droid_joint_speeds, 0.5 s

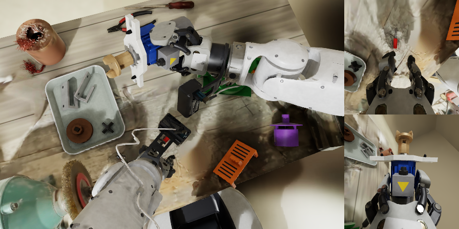R joints 29 -59 -30 -89 -52 7 -12, 572 51 260, 50 86 -9, 36 -11 93, 65. L joints -63 -77 70 -121 -39 -6 -6, 375 91 52, 24 -36 -90, -83 -55 -1, 31. Camera 344 107 703, 19 -11 -98, -31 -95 4

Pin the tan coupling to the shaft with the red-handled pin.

[0.00, 0.00, 0.00, 0.00, 0.00, 0.00, 0.00, 0.80, 0.09, -0.02, 0.02, 0.18, 0.10, -0.15, -0.03, 0.75]
